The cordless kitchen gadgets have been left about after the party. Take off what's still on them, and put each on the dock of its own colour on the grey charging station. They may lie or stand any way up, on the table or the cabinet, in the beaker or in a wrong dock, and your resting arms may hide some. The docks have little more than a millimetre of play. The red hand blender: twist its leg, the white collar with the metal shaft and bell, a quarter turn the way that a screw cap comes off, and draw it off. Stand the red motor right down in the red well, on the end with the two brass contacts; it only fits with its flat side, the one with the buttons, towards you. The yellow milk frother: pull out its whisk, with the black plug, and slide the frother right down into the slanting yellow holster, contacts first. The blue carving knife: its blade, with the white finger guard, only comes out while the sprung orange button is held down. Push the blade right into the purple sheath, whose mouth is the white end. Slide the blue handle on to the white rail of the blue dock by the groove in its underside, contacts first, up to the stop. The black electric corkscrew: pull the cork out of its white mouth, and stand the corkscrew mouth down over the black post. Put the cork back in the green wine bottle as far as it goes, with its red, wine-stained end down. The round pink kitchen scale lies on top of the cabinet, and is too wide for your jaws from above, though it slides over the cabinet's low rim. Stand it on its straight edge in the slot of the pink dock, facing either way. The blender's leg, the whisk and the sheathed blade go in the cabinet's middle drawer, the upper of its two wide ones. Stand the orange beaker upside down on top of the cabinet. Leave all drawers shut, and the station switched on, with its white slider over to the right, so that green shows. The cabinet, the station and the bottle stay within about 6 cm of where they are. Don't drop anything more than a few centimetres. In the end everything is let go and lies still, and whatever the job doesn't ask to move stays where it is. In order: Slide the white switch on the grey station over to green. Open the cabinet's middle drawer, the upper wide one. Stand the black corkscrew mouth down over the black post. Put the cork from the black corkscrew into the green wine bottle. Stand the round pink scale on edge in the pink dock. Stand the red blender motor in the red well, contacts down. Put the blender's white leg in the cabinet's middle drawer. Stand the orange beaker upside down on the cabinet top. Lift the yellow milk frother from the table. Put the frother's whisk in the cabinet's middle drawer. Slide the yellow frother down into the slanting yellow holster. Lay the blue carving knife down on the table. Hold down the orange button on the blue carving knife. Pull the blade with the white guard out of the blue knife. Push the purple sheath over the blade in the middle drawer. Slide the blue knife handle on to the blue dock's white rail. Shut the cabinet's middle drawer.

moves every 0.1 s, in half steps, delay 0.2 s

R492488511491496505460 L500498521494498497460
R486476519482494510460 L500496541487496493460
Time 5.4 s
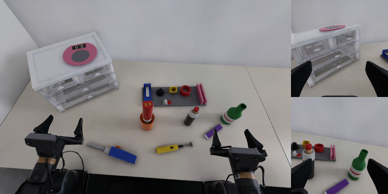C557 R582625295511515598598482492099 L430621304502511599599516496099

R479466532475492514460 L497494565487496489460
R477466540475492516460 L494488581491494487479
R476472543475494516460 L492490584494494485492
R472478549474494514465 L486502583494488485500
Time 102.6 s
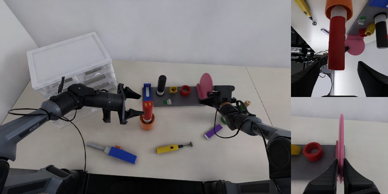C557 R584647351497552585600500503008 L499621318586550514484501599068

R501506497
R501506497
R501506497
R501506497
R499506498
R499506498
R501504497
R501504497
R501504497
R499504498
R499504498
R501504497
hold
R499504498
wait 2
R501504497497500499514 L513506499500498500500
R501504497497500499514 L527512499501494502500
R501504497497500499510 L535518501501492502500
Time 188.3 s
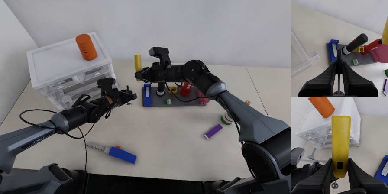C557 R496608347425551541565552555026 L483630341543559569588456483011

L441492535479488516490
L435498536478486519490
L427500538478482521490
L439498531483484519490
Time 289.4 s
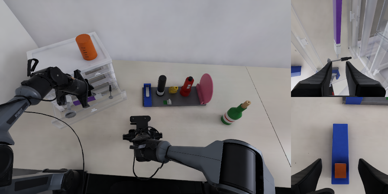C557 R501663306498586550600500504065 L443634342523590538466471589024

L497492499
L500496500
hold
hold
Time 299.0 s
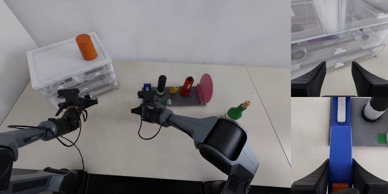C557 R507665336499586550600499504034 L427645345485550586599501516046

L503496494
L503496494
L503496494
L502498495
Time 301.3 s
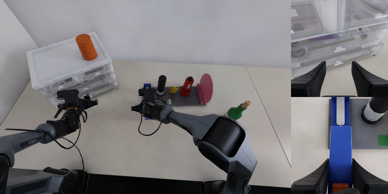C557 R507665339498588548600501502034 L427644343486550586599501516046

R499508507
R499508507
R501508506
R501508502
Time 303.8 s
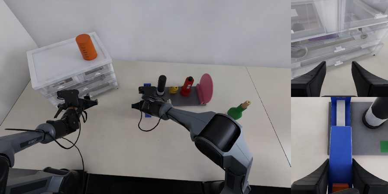C557 R507666343498588548600501502034 L427644343486550586599501516046

R503500510
R501500511
R502500508
R503500505
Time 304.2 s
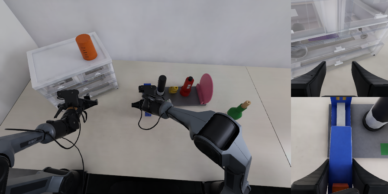C557 R507666344498588548600501502034 L427644343486550586599501516046

hold
hold
hold
hold
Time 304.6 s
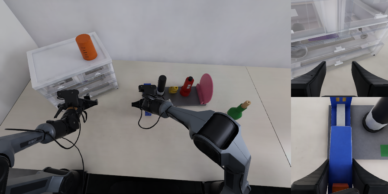C557 R507666345498588547600501502034 L427644343486550586599501516046

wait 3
R499500507504500498509
R497500515508500498500
R498500526508500498500
R500500532505500497500
R502498540
R503496542
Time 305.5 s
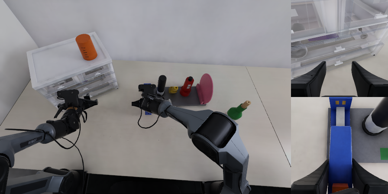C557 R507666348499587550600500502034 L427644343486550586599501516046

R501496538
R500498534
R500498525
R500498521
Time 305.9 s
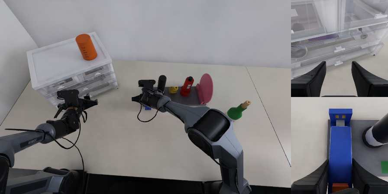C557 R507666354499586550600500502034 L427644343486550586599501516046

R501498518
R501498518
R501498513
R502498512
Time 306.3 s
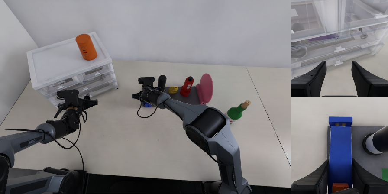C557 R507666358499587550600499502034 L427644343486550586599501516046

R503498514
R502500512
R502500508
R504500507
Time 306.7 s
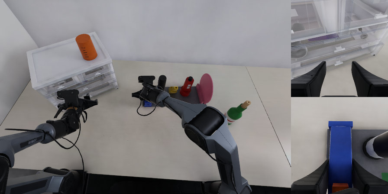C557 R507666359500587549600499502034 L427644343486550586599501516046

R504500507
R504500507
R504498507
R502500508
R504500507
R503498505
R503500505
R503498505
R502498504
R502500504
hold
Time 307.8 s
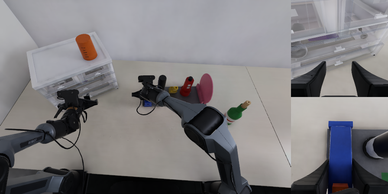C557 R507666360500587549600499502034 L427644343486550586599501516046

hold
hold
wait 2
R500500500502500499514
R500500500502500499514
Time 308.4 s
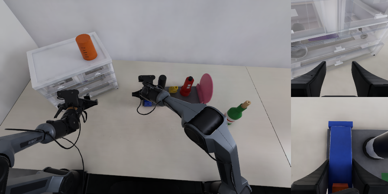C557 R507666360499587550600499502034 L427644343486550586599501516046

R498502496500500500508
R491504487
R488486475
R487468464
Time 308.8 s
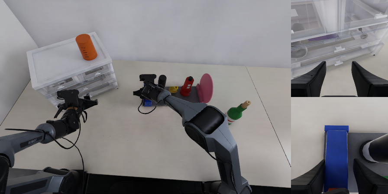C557 R508666362500586551600499502047 L427644343486550586599501516046

R489452451
R492442440
R497438424
R499438411
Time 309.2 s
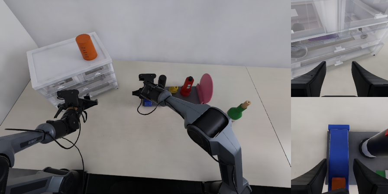C557 R507659357499586552600499502047 L427644343486550586599501516046

R500450418
R501460431
R500480454
R502492471
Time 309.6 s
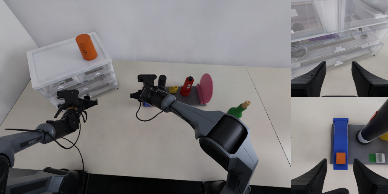C557 R507649347499586552600500502047 L427644343486550586599501516046

R503500480
R503502485
R503502485
R501502486
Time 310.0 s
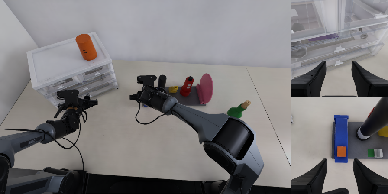C557 R507648345499586552600500502047 L427644343486550586599501516046

R502502487
R500502491
R499500494
R499500498
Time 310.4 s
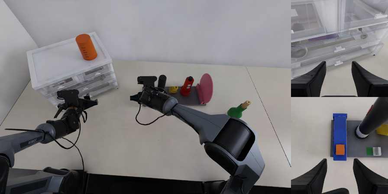C557 R507648344500586551600499502047 L427644343486550585599501516046

hold
hold
hold
hold
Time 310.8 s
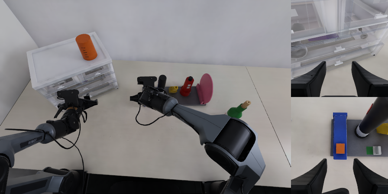C557 R507648343500586551600499502047 L427644343486550585599501516046

hold
hold
hold
hold
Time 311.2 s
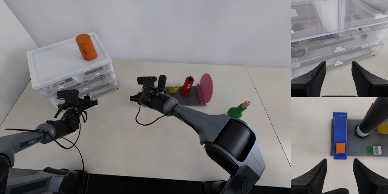C557 R507648343500586551600499502047 L427644343486550585599501516046

hold
hold
hold
hold
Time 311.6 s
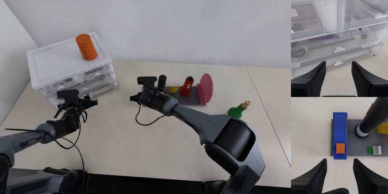C557 R507648343500586551600499502047 L427644343486550585599501516046

hold
hold
hold
hold
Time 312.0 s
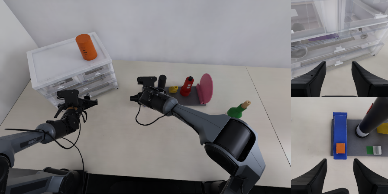C557 R507648343500586551600499502047 L427644343486550585599501516046

done
